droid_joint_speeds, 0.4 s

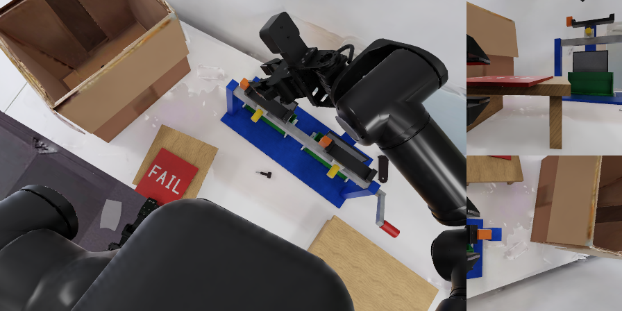R joints -66 -23 71 -101 -55 61 19, 449 108 357, 10 64 -77, 99 -16 0, 39. L joints 44 32 -47 -87 -39 37 76, 79 241 92, 99 8 -9, -9 -1 -100, 35. Camera 159 20 966, 17 9 -98, 47 -88 0

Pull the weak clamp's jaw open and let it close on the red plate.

[0.00, 0.00, 0.00, 0.00, 0.00, 0.00, 0.00, 0.63, -0.02, -0.14, 0.12, 0.23, -0.11, -0.18, 0.15, 0.74]
